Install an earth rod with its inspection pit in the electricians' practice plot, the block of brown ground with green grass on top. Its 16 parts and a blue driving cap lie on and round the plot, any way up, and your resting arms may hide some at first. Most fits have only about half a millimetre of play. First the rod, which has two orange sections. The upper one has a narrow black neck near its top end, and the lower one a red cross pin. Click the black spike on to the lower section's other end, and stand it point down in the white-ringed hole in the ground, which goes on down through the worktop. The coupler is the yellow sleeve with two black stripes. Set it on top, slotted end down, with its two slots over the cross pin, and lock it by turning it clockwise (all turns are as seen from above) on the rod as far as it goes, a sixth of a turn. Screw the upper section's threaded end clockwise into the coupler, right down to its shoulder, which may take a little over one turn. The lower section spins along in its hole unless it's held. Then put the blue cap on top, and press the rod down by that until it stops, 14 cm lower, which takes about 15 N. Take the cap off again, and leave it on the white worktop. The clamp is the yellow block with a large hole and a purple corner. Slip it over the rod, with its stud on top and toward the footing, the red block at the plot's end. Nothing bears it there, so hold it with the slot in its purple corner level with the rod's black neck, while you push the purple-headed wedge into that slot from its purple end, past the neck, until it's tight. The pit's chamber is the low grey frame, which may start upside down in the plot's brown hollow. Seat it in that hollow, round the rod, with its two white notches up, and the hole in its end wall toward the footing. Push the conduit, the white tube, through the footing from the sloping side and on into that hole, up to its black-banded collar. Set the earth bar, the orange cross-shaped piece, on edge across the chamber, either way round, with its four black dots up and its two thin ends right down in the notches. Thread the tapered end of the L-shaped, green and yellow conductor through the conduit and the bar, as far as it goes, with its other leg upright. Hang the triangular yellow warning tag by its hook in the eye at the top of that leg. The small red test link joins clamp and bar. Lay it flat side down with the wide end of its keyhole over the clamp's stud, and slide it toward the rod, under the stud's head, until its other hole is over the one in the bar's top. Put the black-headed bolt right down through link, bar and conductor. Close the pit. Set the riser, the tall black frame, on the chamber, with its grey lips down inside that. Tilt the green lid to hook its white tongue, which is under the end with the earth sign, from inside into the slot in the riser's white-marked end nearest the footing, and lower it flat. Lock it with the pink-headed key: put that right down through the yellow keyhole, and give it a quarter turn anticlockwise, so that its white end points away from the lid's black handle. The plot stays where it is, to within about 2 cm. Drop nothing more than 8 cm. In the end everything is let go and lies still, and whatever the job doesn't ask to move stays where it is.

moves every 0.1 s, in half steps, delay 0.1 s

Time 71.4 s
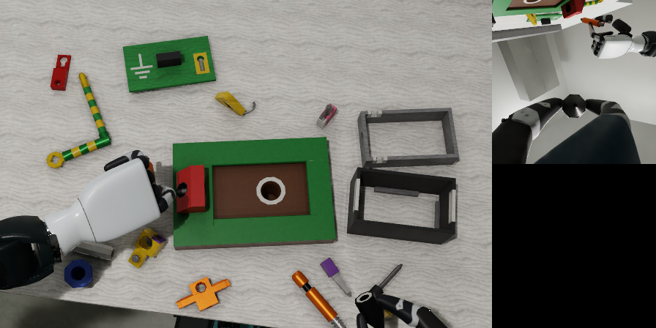C570 R531700278429504570430480431023e611713208 L464724323515587546591470527017e378678266

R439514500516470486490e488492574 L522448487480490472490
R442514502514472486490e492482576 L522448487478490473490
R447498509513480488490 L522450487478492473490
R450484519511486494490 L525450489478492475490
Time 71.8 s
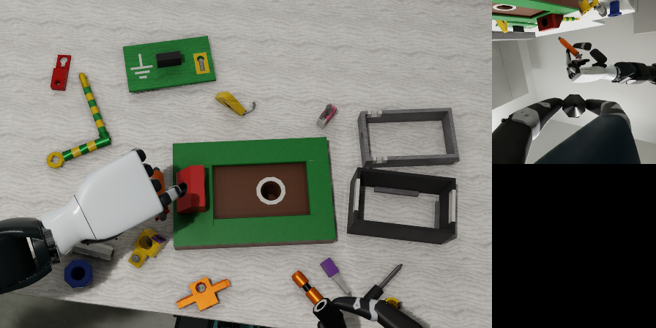C570 R520706277418507556443492418023e608713220 L469717319528591531583461540017e377677266

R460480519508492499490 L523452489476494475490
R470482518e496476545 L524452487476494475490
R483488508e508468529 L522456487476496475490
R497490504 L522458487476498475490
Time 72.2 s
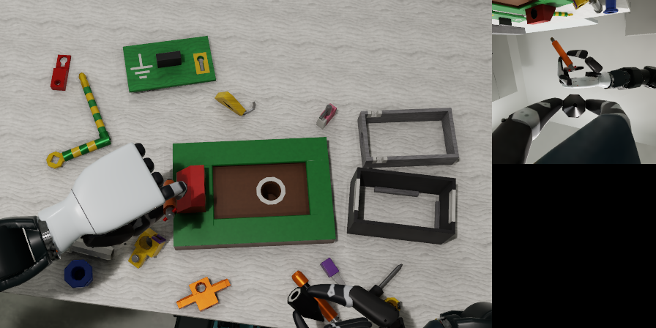C570 R513704279415506552447496415023e606712229 L473711315542589514574457552017e377676266

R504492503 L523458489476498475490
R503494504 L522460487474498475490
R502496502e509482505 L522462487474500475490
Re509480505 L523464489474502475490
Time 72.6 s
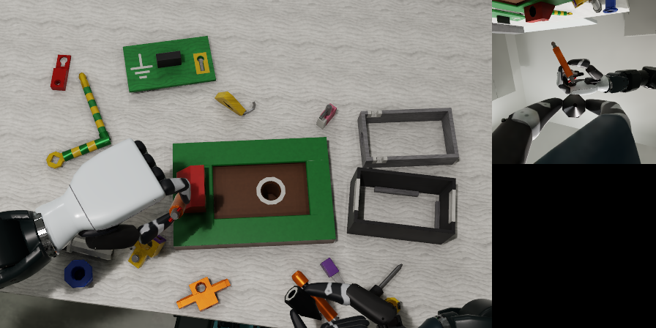C570 R512703280415506552448497415023e607710231 L477705311556583497566457562017e377677266

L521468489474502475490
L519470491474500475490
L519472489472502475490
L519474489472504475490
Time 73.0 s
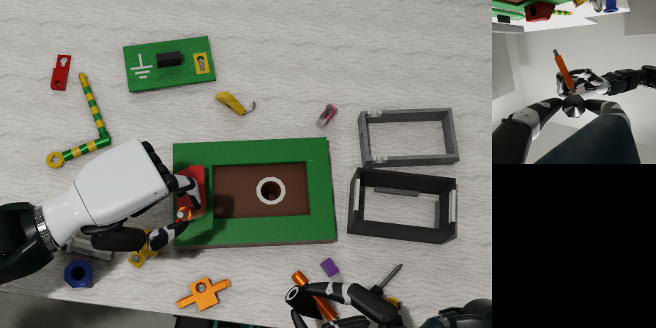C570 R513703280415506552448497415023e608708231 L482700307568570480561460569017e378678267

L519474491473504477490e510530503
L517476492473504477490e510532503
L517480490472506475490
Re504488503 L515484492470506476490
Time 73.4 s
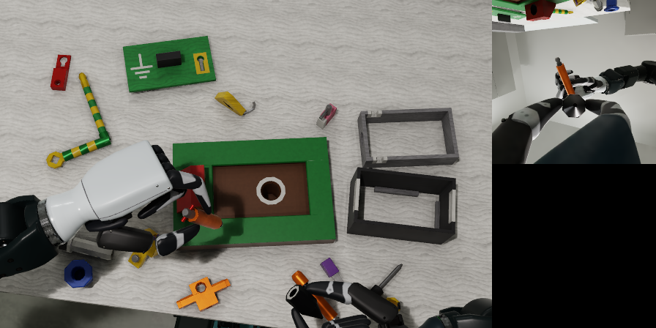C570 R513703280415506552447497415023e608708231 L486695304577553465558465574017e380683268

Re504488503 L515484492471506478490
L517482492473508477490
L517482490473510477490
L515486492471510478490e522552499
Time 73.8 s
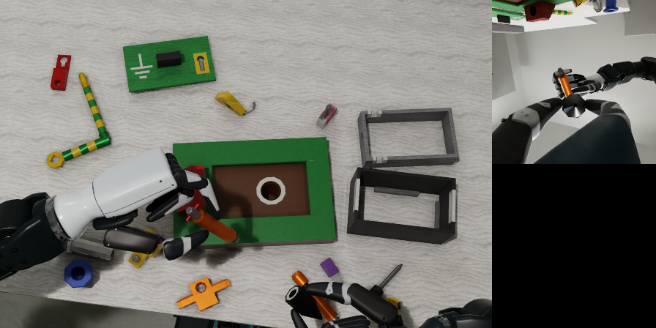C570 R513703280415506552447497415023e608706231 L489692301581532451557472577017e382688268

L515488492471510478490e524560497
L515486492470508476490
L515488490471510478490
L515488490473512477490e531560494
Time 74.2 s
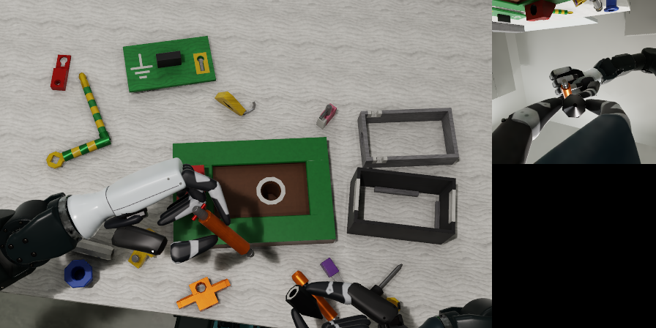C570 R513703280415506552447497415023e608706231 L492689299580508441559479578017e387697268

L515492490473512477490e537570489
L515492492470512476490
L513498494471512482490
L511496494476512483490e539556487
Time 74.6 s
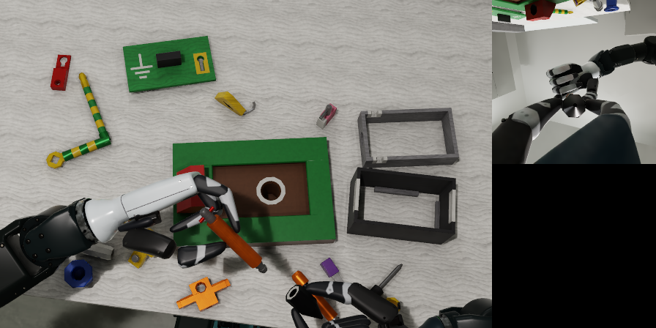C570 R513703280415506552447497415023e608706231 L495688296574485434564485575017e393707267

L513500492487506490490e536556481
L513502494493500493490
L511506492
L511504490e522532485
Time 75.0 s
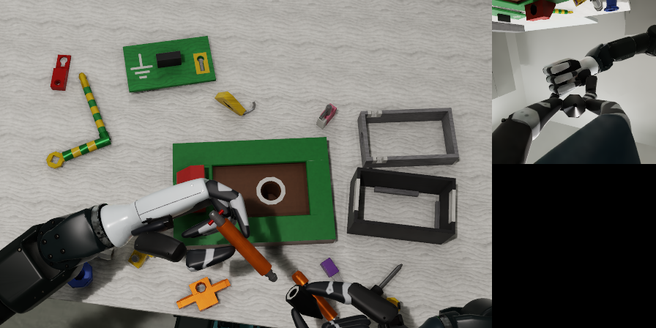C570 R513703280415506552447497415023e608706231 L497688294570474433566488574017e398715265

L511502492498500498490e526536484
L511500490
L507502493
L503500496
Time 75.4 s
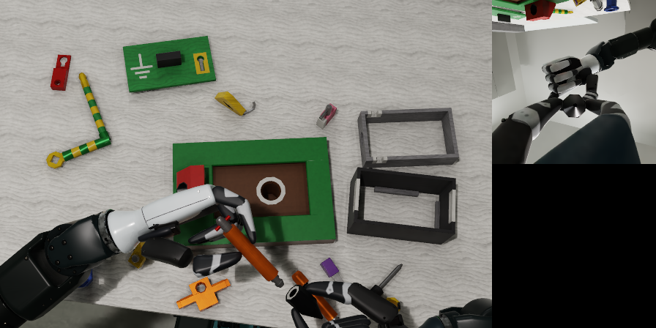C570 R513703280415506552447497415023e608706231 L499689293570473433566488574017e401720263

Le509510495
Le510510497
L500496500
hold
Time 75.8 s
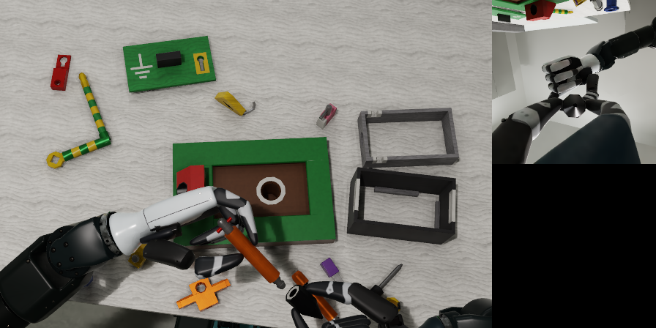C570 R513703280415506552447497415023e608706231 L500689293570473434566488574017e402721262

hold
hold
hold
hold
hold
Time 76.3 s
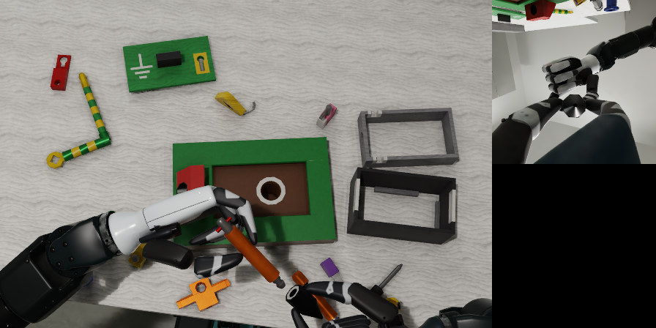C570 R513703280415506552447497415023e608706231 L499689293570473434566488574017e402721262

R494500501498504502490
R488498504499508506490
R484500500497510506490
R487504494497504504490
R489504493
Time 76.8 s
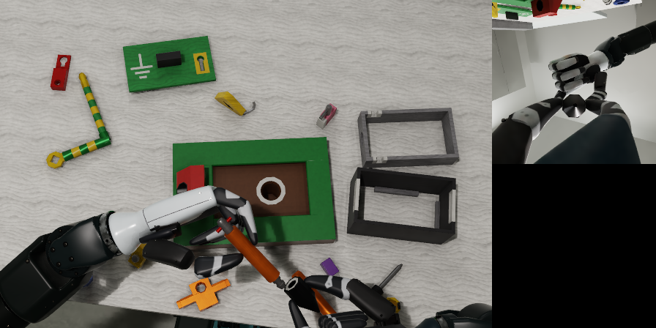C570 R512702282419503558442494419023e608707231 L499689293570473434566488574017e403721262

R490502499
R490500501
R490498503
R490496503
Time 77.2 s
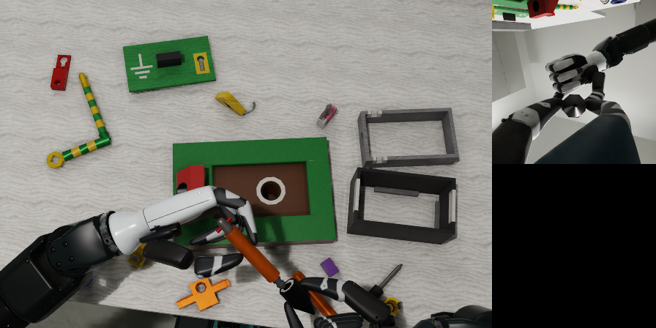C570 R511702282418503558442493419023e607708231 L499689293570473434566488574017e403721262

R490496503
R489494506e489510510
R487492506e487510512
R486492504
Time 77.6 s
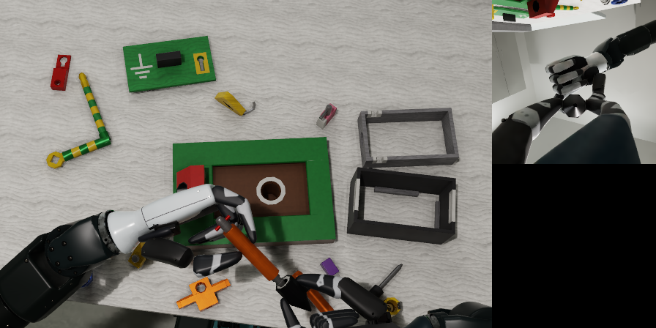C570 R509702283418505558442493419023e606709233 L499688293570473434565487575017e403721262

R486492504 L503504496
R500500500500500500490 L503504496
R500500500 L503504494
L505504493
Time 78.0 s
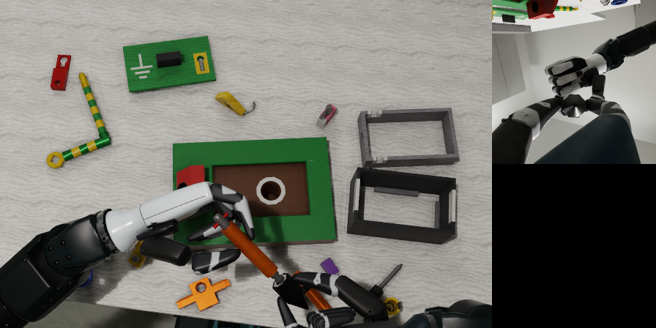C570 R509702283418505557442493419023e606709233 L499688294571473435565487575017e402721262

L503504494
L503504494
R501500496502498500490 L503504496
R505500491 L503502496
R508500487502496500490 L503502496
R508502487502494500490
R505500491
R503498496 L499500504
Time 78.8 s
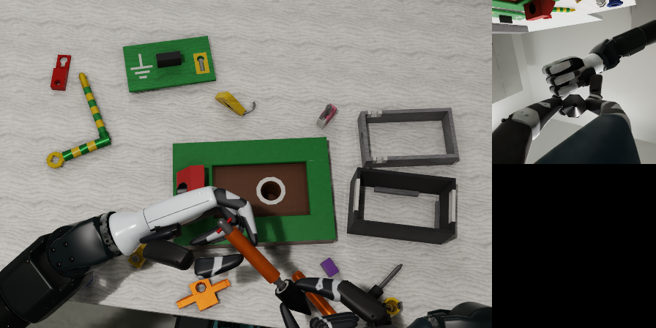C570 R509702282417505556444493417023e606709232 L500689292570473433566488574017e403721262

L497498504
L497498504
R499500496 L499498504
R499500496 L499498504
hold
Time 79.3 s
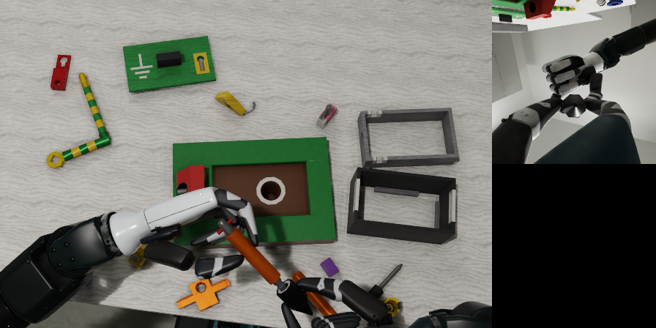C570 R510702282417505556444493417023e606709232 L500689292570473433566488574017e403721262

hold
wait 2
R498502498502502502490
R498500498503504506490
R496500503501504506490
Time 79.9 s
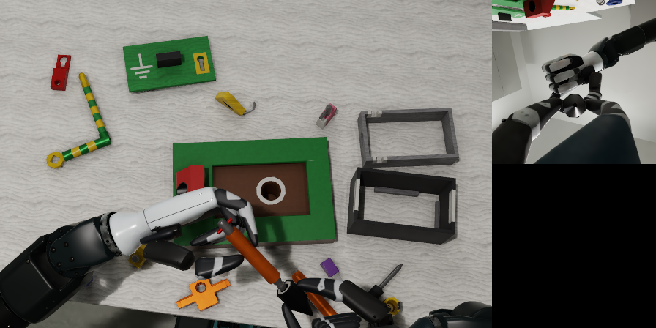C570 R510702281417504556444494417023e606709232 L500689292570473433566488574017e403721262

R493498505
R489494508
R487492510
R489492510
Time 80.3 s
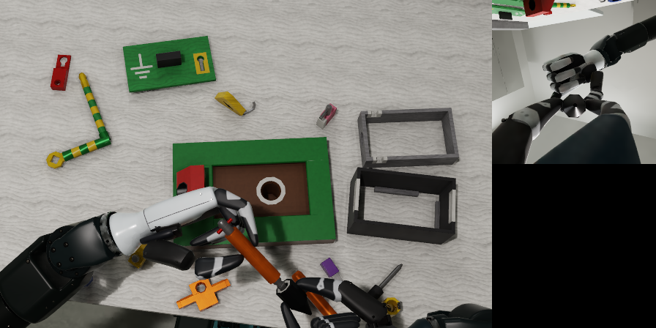C570 R509701282418502557443493418023e606710232 L500689292570473433566488574017e403721262

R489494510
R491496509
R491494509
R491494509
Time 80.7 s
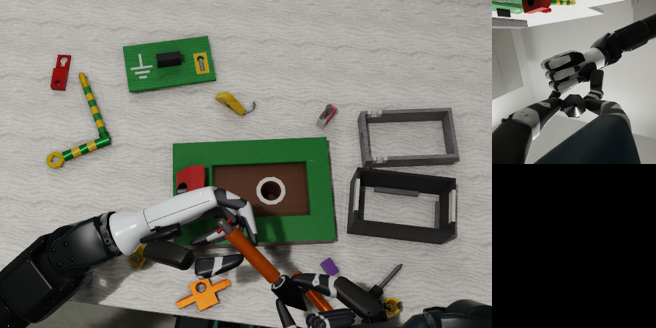C570 R508700283418502556444493418023e605710233 L500689293570473433566488574017e403721262

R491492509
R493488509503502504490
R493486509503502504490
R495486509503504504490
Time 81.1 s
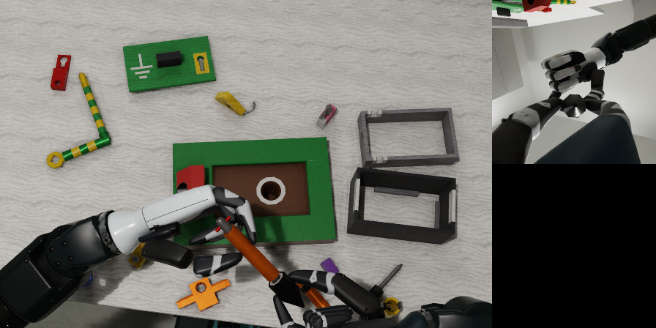C570 R507700284418502557443493418023e604710235 L499689293570474434566488574017e403721262

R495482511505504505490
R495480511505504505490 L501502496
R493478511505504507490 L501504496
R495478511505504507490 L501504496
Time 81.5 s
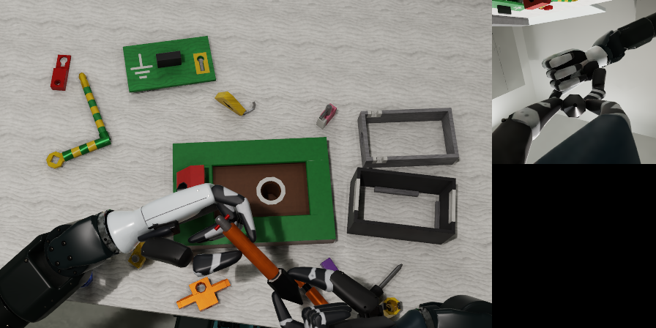C570 R507699285418501557443493418023e604710235 L499688293570473434565487575017e403721262

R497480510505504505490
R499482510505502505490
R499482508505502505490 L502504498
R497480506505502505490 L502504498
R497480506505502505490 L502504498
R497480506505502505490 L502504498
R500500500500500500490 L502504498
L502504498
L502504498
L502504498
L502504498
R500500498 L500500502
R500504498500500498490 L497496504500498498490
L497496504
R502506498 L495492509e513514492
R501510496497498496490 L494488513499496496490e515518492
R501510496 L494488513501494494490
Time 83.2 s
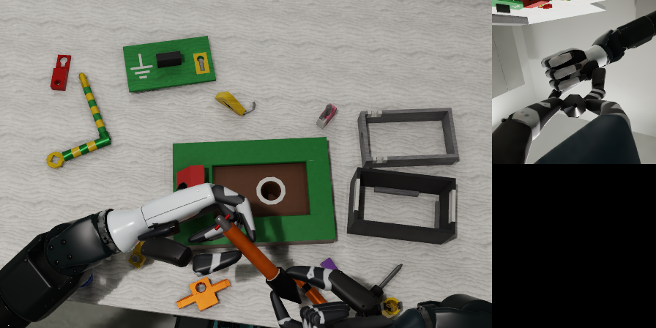C570 R506699285418500557443493418023e604711236 L499688293570473434566488574017e403722262

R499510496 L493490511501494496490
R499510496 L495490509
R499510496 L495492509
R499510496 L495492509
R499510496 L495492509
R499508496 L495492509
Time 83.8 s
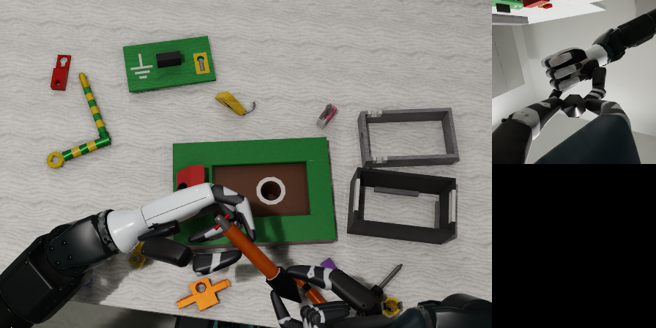C570 R506699285418500557443493418023e604710236 L499688294570473434565487575017e405723261

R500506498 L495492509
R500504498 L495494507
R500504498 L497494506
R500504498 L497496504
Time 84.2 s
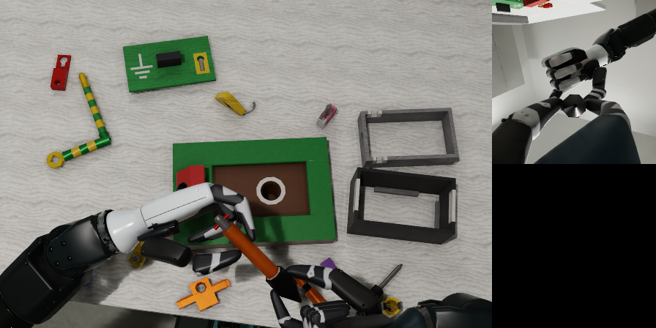C570 R506698285418500557443493418023e604710236 L499688294570473434565487575017e405724261

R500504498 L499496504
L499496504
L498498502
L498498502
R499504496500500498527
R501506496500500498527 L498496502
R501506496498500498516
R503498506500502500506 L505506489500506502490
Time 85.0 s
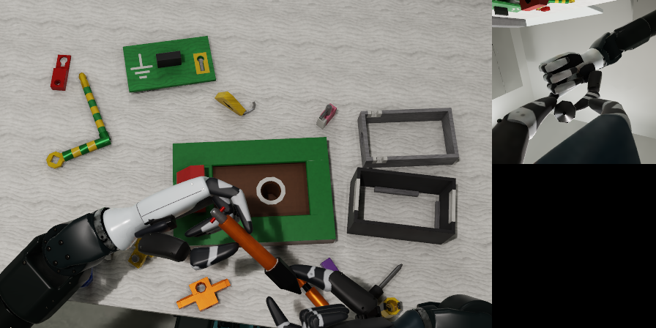C570 R506700284417502556444493418036e604710236 L498686296572471437562485577017e405724261

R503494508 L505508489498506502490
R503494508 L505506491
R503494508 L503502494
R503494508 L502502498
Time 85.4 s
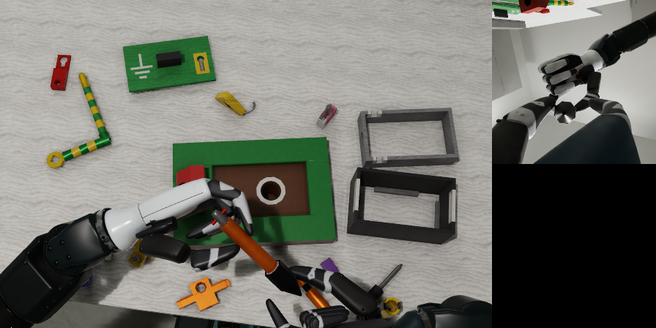C570 R506700283417503556444493417037e604710235 L498687295571471436563486576017e405724261

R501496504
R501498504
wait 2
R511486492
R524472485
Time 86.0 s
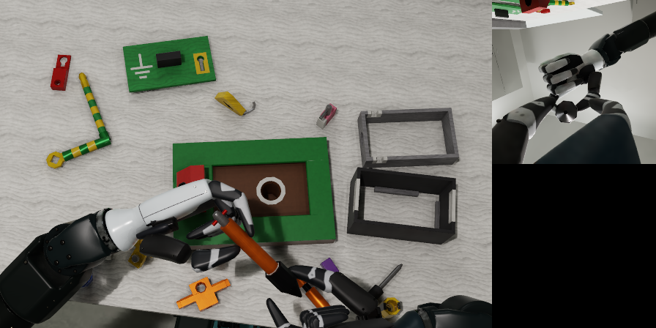C570 R507700283417503556444493418037e605710235 L499687295571471435564486576017e405724261

R539462479
R545460476
R561468486502512498500
R572478496503522496500
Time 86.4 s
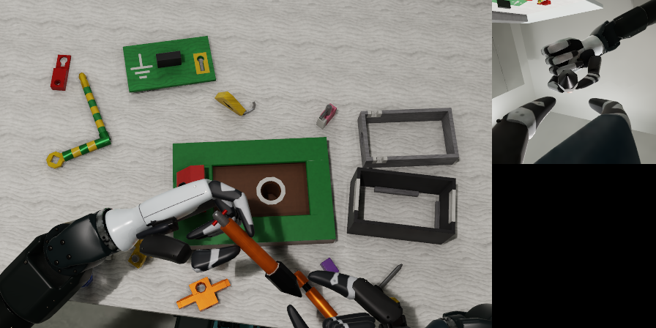C570 R513692280418501557443492418037e610704230 L499687295571471435564487576017e405724261

R571486501501526496500
R573494502497526496500
R577500502495528495500
R575504502495528495500
